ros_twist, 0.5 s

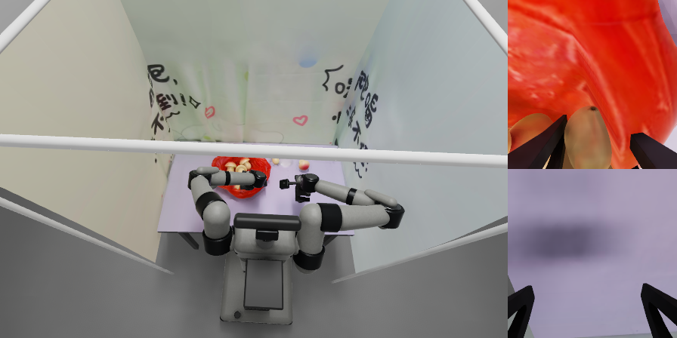R 306 -182 151, 1 -1 -100, 100 -1 1, 89. L 380 115 39, -2 35 -94, -100 -7 0, 41. Camera -198 27 1230, 50 2 -86, 5 -100 0

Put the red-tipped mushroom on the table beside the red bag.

right_twist: {linear: {x: 0.000, y: 0.000, z: 0.000}, angular: {x: 0.00, y: 0.00, z: 0.00}}
right_gripper: {position: 0.089}
left_twist: {linear: {x: 0.041, y: -0.063, z: 0.126}, angular: {x: 0.00, y: 0.00, z: 0.00}}
left_gripper: {position: 0.034}
